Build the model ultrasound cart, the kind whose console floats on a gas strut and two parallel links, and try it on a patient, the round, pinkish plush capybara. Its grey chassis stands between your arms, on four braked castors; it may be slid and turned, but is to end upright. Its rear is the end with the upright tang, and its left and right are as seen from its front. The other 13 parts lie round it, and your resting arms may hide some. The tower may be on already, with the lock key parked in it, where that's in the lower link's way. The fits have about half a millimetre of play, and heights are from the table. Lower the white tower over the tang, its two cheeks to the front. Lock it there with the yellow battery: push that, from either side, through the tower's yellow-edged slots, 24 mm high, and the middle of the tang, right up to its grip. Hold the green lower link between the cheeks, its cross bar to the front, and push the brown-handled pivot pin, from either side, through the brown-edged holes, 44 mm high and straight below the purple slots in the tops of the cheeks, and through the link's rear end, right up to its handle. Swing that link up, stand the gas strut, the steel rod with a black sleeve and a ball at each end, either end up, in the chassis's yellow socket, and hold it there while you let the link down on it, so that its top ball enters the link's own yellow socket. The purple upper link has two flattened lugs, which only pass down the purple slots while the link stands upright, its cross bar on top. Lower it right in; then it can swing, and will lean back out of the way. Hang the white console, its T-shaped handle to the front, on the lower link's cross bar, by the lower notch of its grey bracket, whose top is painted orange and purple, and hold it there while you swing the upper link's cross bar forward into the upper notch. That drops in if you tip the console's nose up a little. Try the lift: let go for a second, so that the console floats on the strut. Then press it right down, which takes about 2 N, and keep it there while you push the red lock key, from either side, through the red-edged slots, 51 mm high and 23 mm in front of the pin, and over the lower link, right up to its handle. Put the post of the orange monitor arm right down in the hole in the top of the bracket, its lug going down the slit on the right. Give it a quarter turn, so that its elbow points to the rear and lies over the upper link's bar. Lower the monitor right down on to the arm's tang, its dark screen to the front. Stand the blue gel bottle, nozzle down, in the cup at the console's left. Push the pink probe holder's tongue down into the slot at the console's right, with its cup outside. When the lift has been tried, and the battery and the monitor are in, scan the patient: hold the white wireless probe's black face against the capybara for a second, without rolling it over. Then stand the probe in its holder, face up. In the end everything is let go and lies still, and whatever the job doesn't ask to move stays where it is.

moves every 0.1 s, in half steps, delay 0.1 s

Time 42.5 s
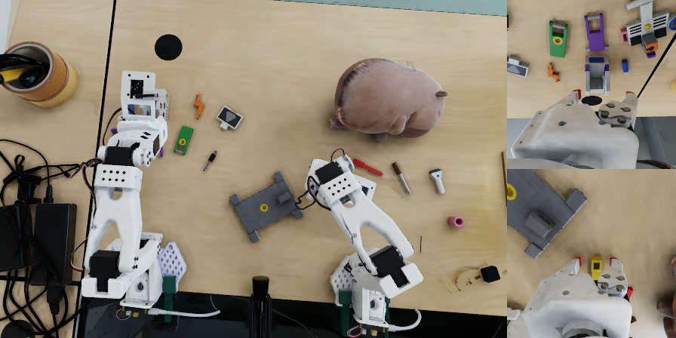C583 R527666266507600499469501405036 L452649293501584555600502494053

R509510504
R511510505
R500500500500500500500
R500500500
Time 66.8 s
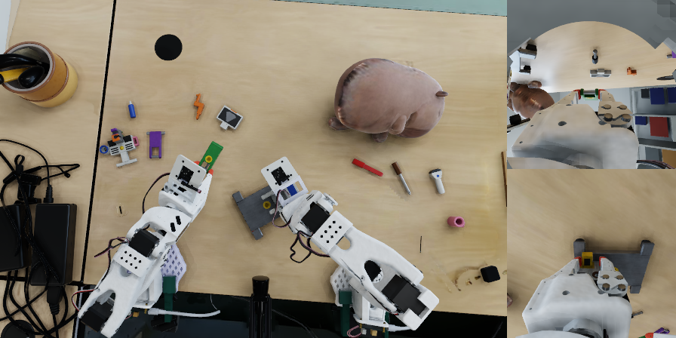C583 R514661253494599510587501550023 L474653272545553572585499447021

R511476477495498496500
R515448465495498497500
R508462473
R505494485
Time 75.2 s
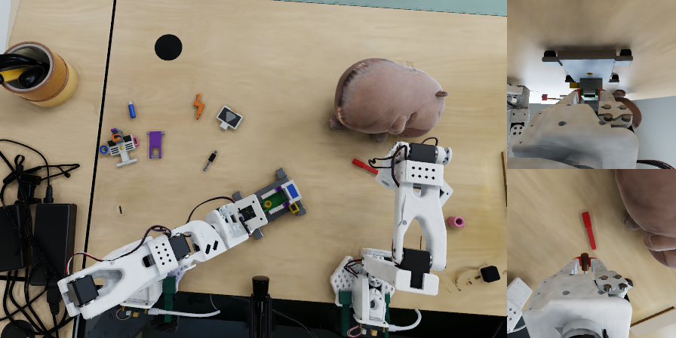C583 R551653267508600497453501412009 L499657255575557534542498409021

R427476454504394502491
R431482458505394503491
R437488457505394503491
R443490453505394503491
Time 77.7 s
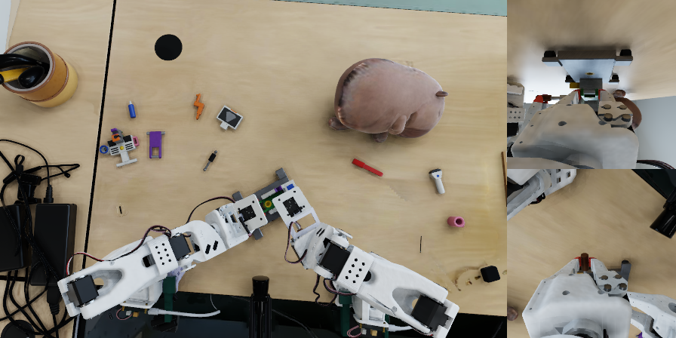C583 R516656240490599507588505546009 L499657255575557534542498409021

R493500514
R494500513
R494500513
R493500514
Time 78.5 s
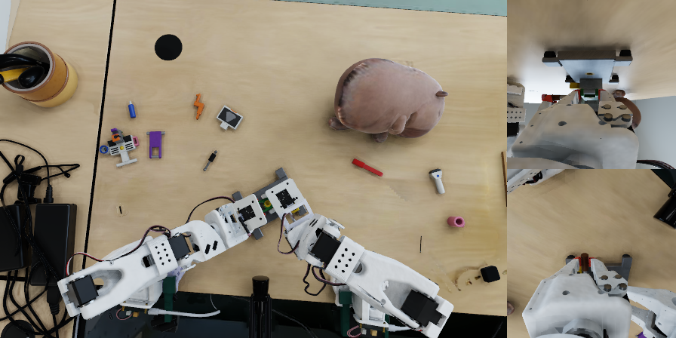C583 R515657243492599507588504548009 L499657255575556534542498409021

R497498505
R497498505
R497500505
R499500502
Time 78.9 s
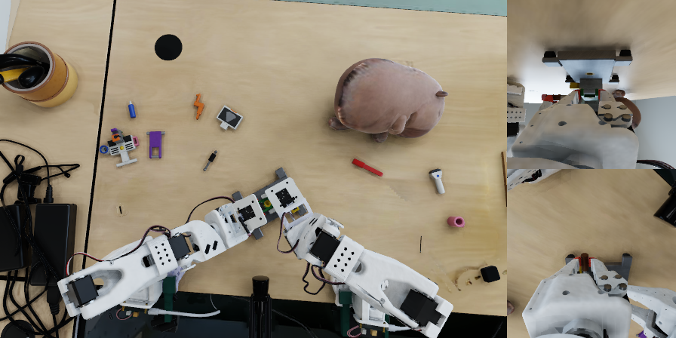C583 R514657244491599508588504547009 L499657255575556534542498409021

R503498499
hold
R498500508499496497491 L502500496500502500514
R494500517501494498491 L503500493498504499508
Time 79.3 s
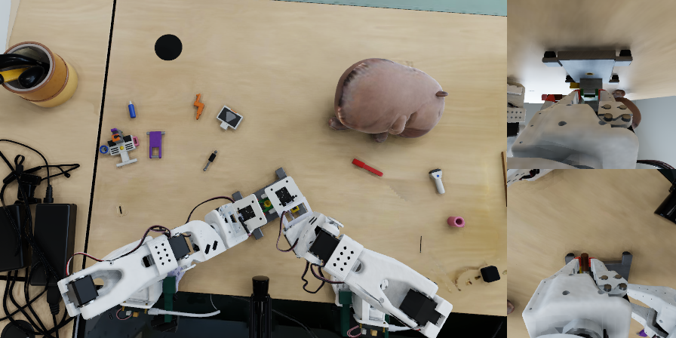C583 R514657245491599508588504548009 L499657255575557534542498409025

R491498520503496499507 L504500495
R491498518
R490498515
R493500510
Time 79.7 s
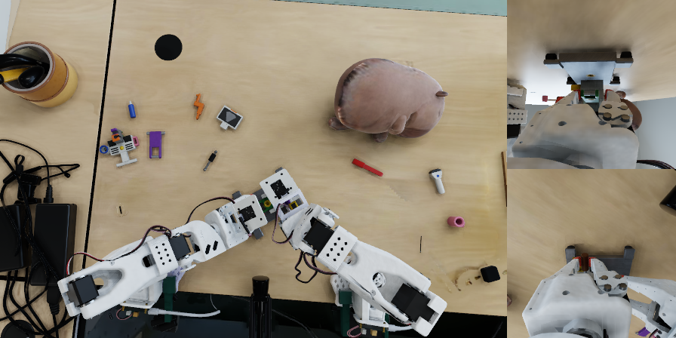C583 R513657248493599508587502549010 L499657254575557533542498409030

R493500510
R492498512
R491498514
R492498512
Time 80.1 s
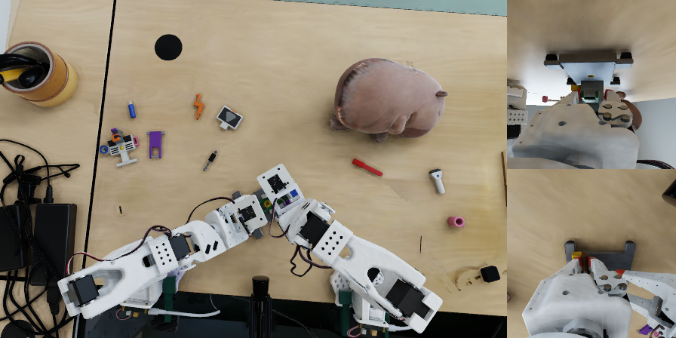C583 R512657250493599508587502549010 L499657254575558533542498409030

R495498506
hold
R498498504
R498498504
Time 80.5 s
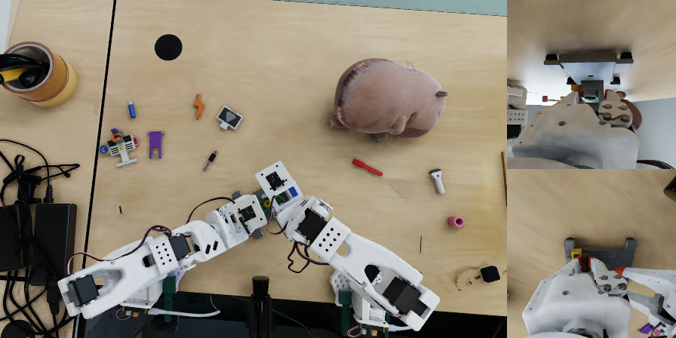C583 R511657250493599508587502549010 L499657254575557533542498409030

hold
hold
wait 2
R505500498499500497514
R512500497496498494509
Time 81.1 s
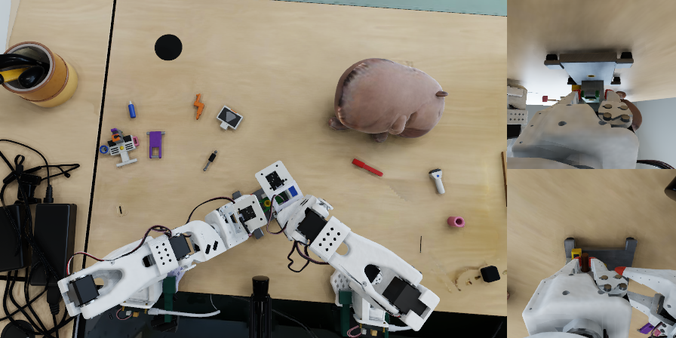C583 R511656251493599509587502549013 L499657254575557533542498409030

R510502494496496494505
R504504491
R516476481496516498500
R526448473495534502500
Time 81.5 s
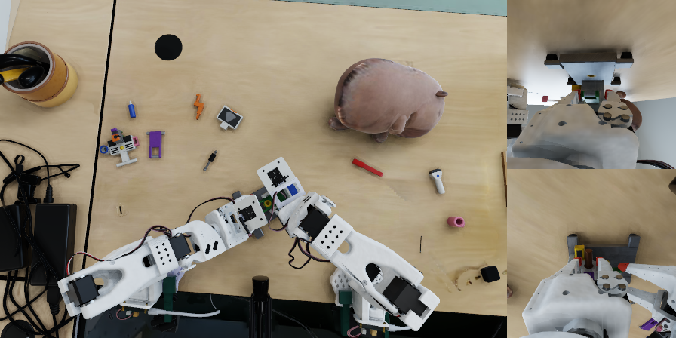C583 R513655251494599508589501546019 L499657254575557533542498409030

R536460480495568506500
R544488486493596506500
R548500487490604506500
R547502489492604507500
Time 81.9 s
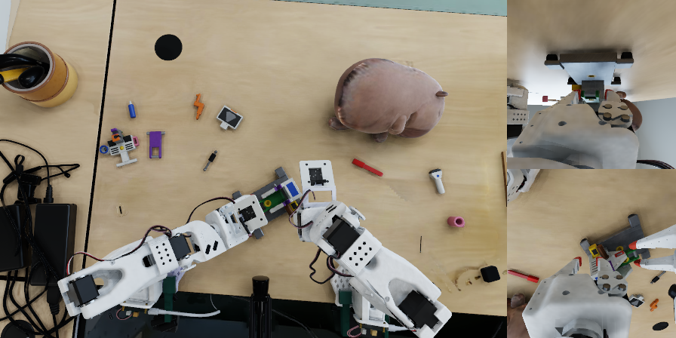C583 R520648250492599513598510483019 L499657254575557533542498409030

R543504489492598507500
R539504488492590507500
R523504489493550501500
R510506489493510497500
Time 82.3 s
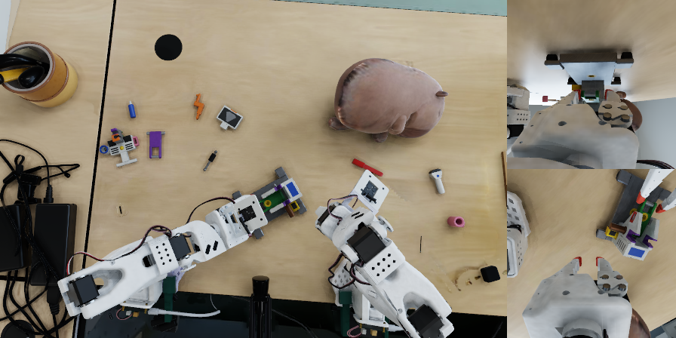C583 R527647250493598516571517431019 L499657254575557533542498409030

R505506489494500495500
R505506489494500495500
R504506491494500495500
R504506491494498495500
R502506492
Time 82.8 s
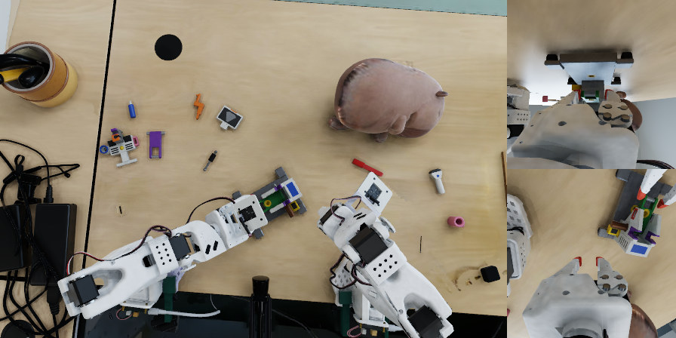C583 R527648250494599515571515431019 L499657254575557533542498409030

R501504494
R502502496
hold
hold
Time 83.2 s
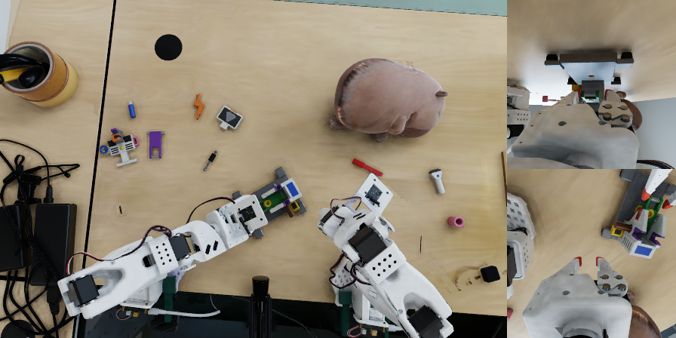C583 R528648249495599513571513430019 L499657254575557533542498409030

hold
L498498504503498499483
L497496507503498499483
L498496508503498499489
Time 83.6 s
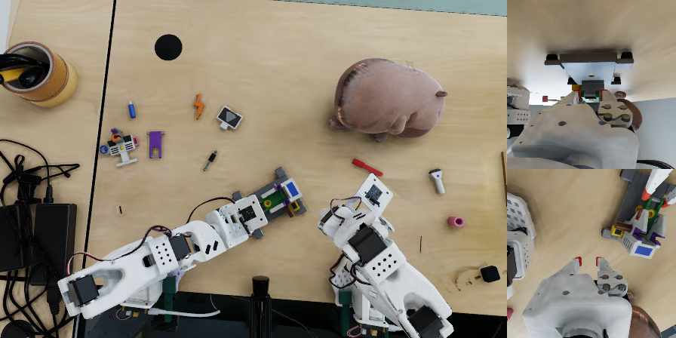C583 R528648249495599513571513430019 L499657254575557533542498409022

L497498505502498501492
L506494510503498499492
L510494516503496499492
L511492519
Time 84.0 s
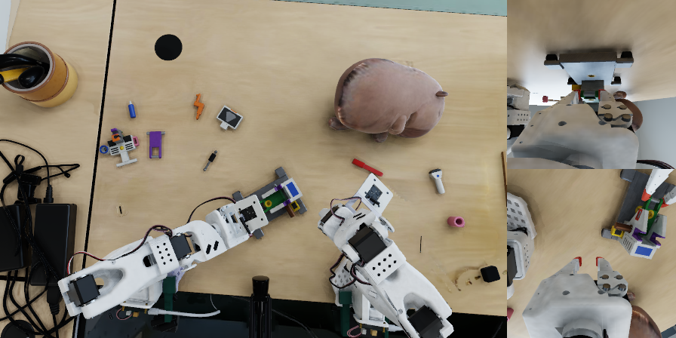C583 R528648249495599513571513430019 L500657255575558533542499409021

L508492515
L506492516504496497490
L508490520504494497490
L509490522504494497490
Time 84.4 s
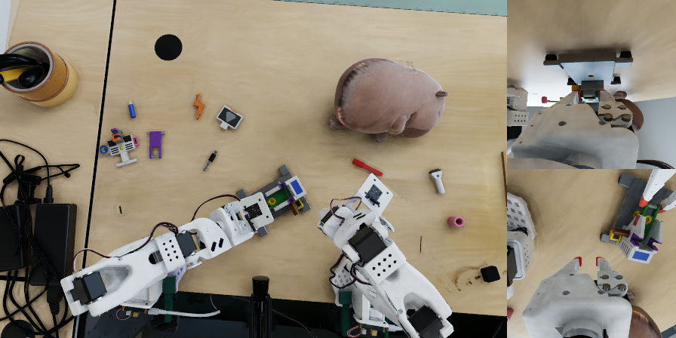C583 R528648249495599513571513430019 L501657256574558533542499409021

L509488522504494497490
L504490520504494497490
L501490516504494497490
L499490515503494495490
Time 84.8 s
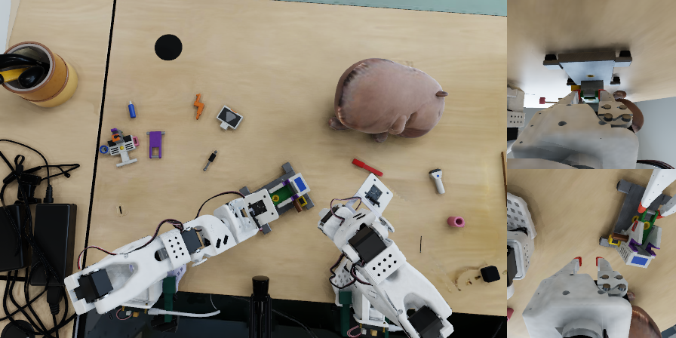C583 R528648249495599513571513430019 L502657257573559534542500409021

L499490515503494495490
L500490513504494497490
L500490513504494497490
L500490513502494496490
L499494511
L498496508
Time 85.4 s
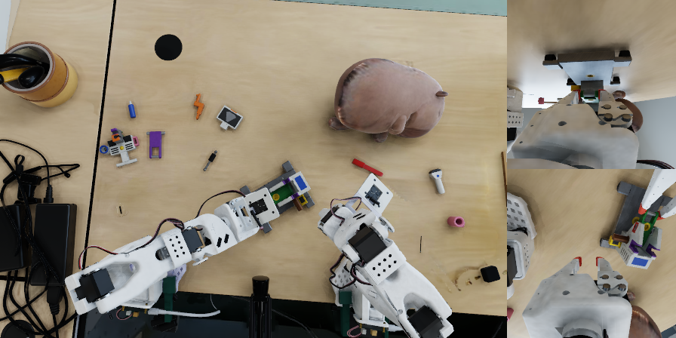C583 R528648249495599513571513430019 L503657258573559535543500410021

L497498505
L498498504
hold
hold
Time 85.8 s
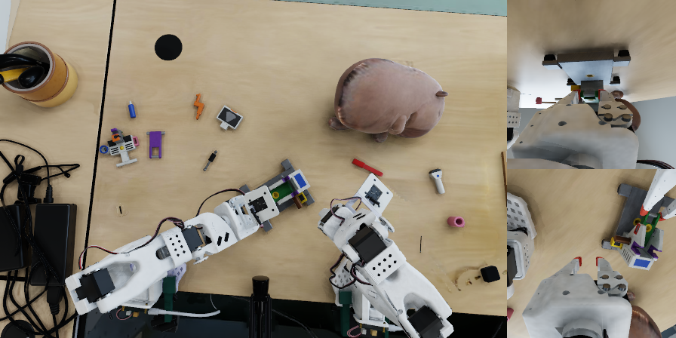C583 R528648249495599513571513430019 L502657258572559535544500410021

hold
L501506494499502502514
L499510488497504501512
L499510488499504502509
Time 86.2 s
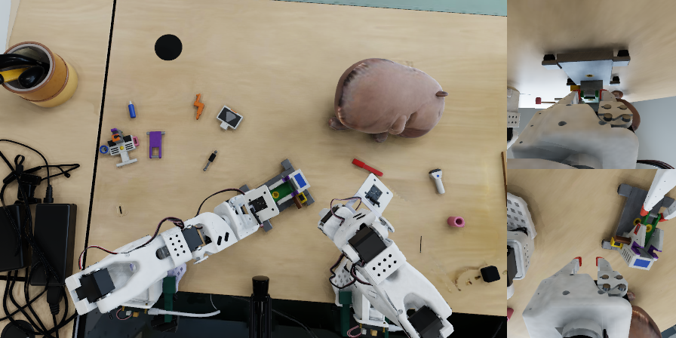C583 R528648249495599513571513430019 L502657258573559536544500410031

L500512487
L499510488
L499510488498506504500
L480484477498506504500
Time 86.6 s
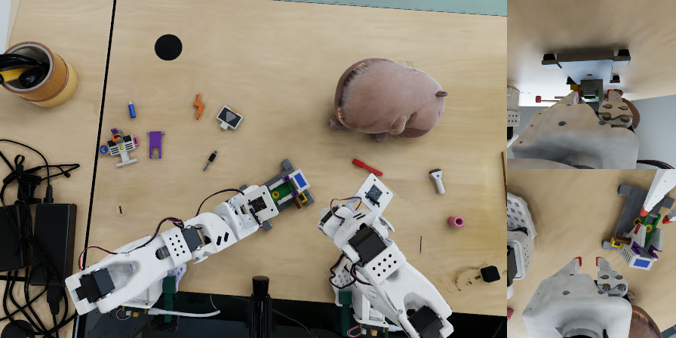C583 R528648249495599513571513430019 L502657258573558536544500410032

L458460467
L473474474
L493504481496506503500
L501516485496506505500
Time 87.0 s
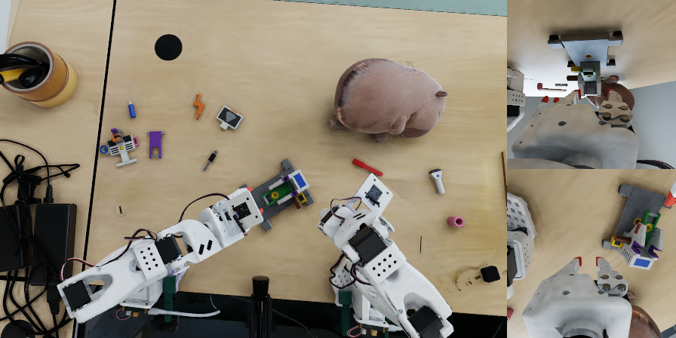C583 R528648249495599513571513430019 L498648257575554538545500411032

L501518485497506507500
L501518485497506507500
L501516485497506507500
L501510489498506504500
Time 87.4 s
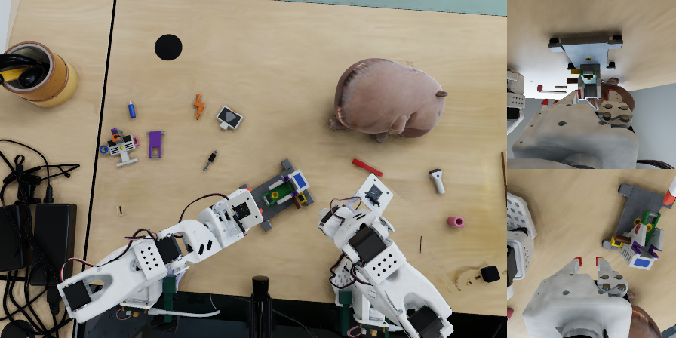C583 R528648249495599513571513430019 L497649256574555537545500411032

L501506494
L501504494
L503502495
hold
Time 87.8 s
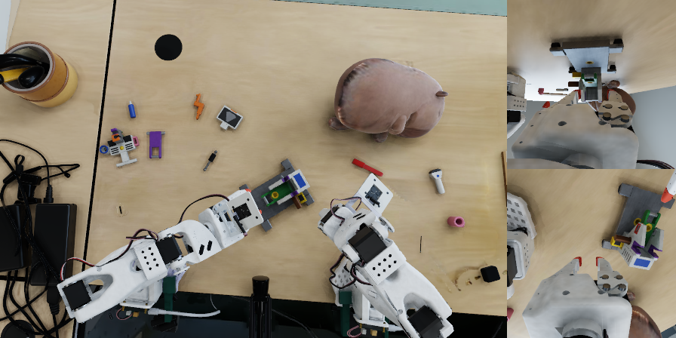C583 R528648249495599513571513430019 L497650256574556536544500410032

hold
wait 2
L486508524491486520494
L475516548481472540493
L455520572467456555495
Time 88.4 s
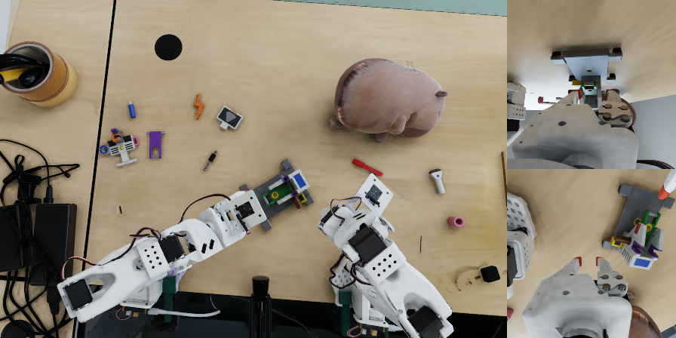C583 R528648249495599513571513430019 L495653259562569536550501413027

L441528583456450565500
L433528576448450562500
L431524567446452552500
L440518551455460538500
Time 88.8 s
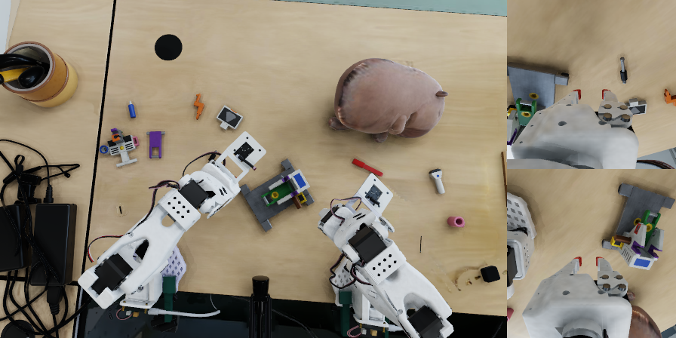C583 R528648249495599513571513430019 L481659272512598517577502436026

L452514539463470527500
L474506523481484513500
L490500511496494503500
L496498505
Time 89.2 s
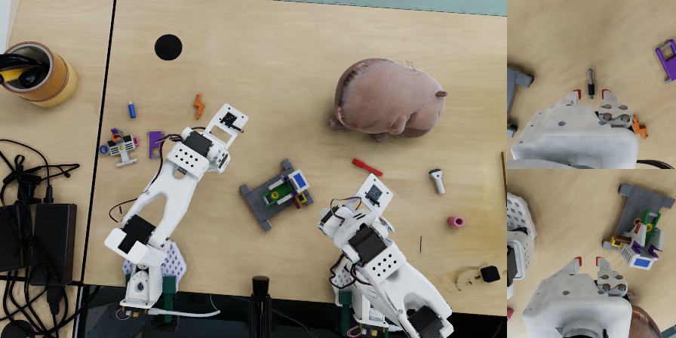C583 R528648249495599513571513430019 L476661277499600501584501446026

L496498505
L497498505
L496498505
L496498505
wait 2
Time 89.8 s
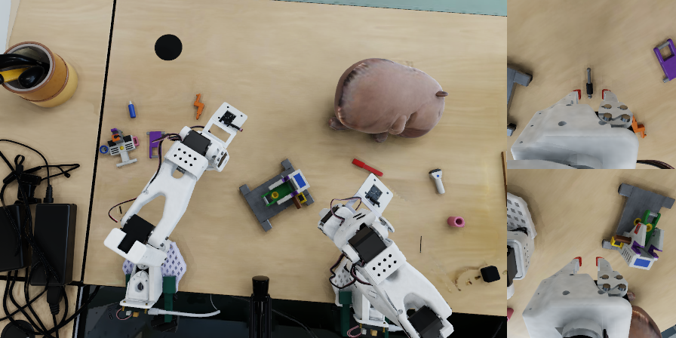C583 R528648249495599513571513430019 L475661277499600501584502446026

hold
R480476508507506508519 L500512500
R462454515510510516519 L498526499
R466460515509506513514 L498524499
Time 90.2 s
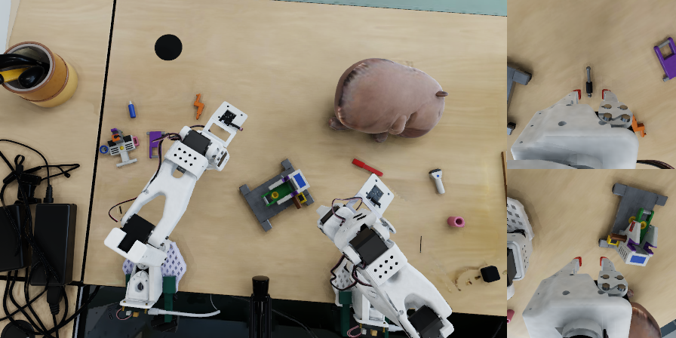C583 R524644251490598518566520428034 L476662278500600503584502446026

R456480517500510509500 L496522494
R439488522493516506500 L497522496
R457494515494510504500 L497518496
R460508510495510502500 L496510498
